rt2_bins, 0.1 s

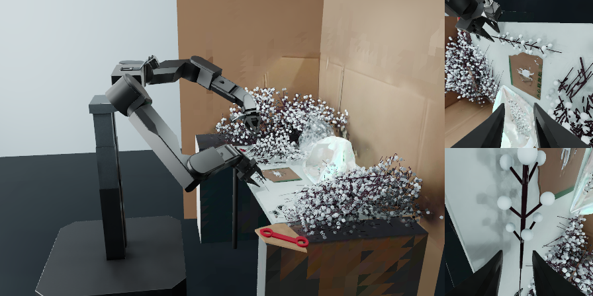R 523 -133 29, 70 -6 -71, 71 7 70, 34. L 551 118 165, 15 -69 -71, -4 71 -70, 34. Camera 138 -1757 787, 13 93 -34, 99 -13 0

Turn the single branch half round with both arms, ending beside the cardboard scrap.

0 121 130 135 128 128 129 163 128 128 128 128 128 128 168
